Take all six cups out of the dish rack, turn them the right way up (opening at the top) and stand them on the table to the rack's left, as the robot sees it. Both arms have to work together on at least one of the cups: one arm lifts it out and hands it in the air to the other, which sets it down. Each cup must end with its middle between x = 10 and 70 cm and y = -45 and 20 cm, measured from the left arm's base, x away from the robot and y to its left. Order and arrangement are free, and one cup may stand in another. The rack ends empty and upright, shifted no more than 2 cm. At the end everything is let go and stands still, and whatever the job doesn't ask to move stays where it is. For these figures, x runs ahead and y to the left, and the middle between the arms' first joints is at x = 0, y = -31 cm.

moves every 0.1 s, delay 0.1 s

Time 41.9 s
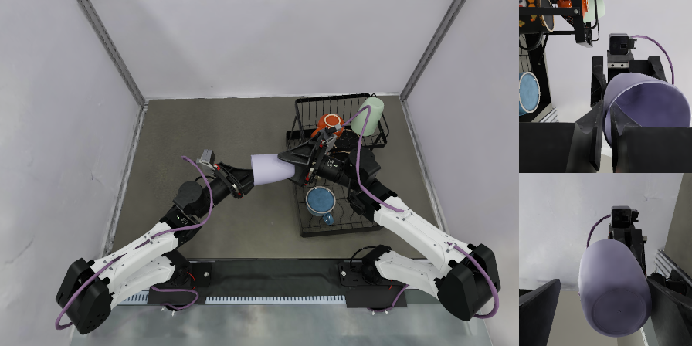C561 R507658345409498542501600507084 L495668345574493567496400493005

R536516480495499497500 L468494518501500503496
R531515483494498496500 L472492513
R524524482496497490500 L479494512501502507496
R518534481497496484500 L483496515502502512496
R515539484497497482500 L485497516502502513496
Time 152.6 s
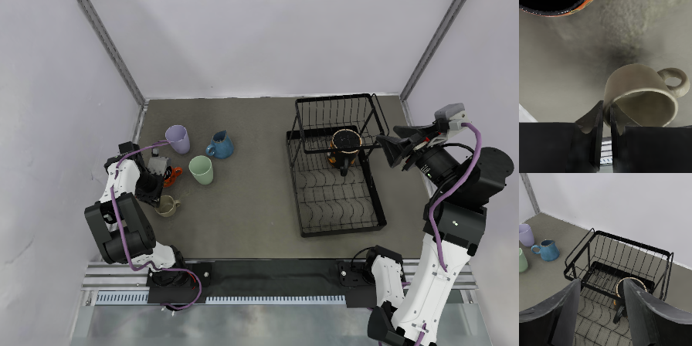C561 R567630348450499587587498550043 L405725345506599513597497476005

L500499502
L499499502
L499499502
L499499502
L499499502
L499499502
L499499502
L499499501
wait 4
L499503502502501500496
L499507503
L499508503
L500511502
L501514500501501499496
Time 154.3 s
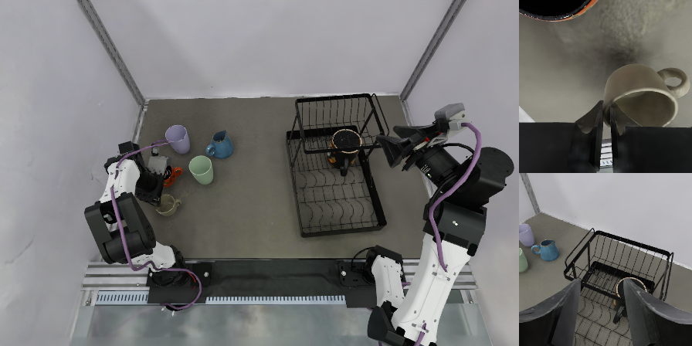C561 R567630348450499587587498550043 L405726346506599514597497476005

L501515498
L501515496
L500514496
L500513496
L500511497
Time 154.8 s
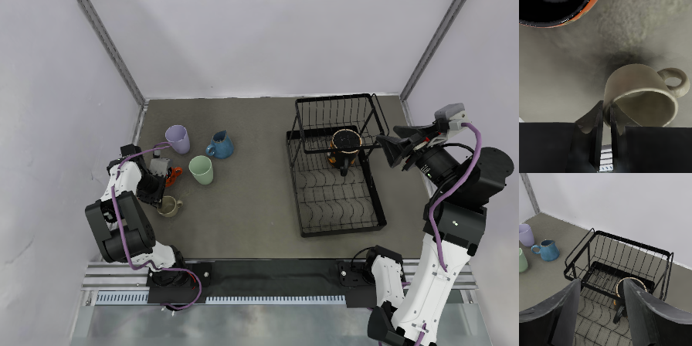C561 R567630348450499587587498550043 L406729345507599514597496476005

L499508498
L499507498
L499506498
L500506497
L500506497
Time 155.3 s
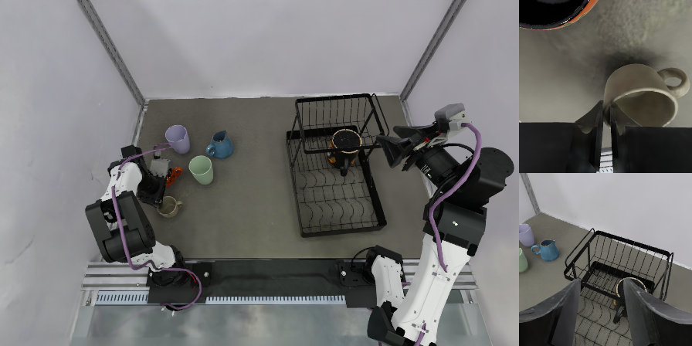C561 R567630348450499587587498550043 L406730345507599515597497476005

L500505497
L499503498
L499503499
L499503499
L499503499
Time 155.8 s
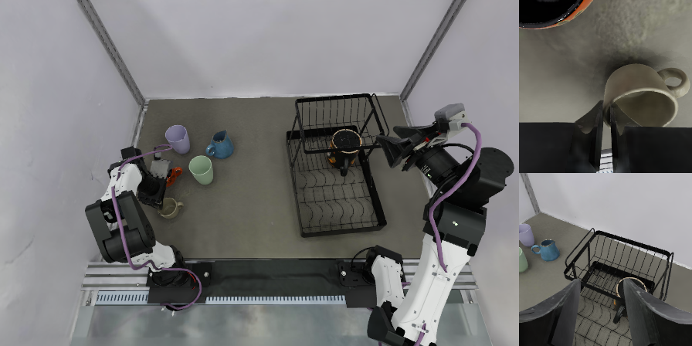C561 R567630348450499587587498550043 L406730345508599515597496475005

L499502499
L501500500500500499528
L503497501501500498528
L502482502501500498524
L500466502
L504451503502499499500
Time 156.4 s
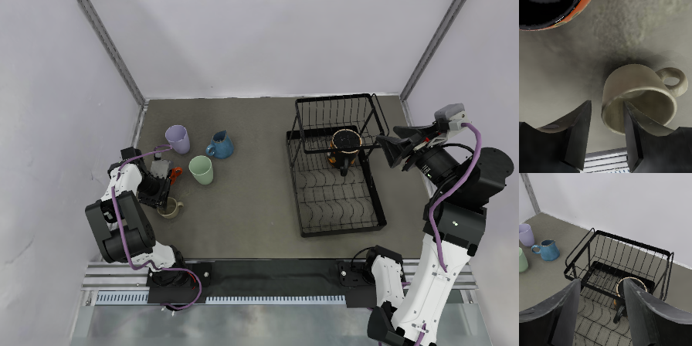C561 R567630348450499587587498550043 L406731345509598516597495475032

L508439506504498500500
L524449508506498501500
L538464508507498502500
L545480507506498502500
L544486507507496501500
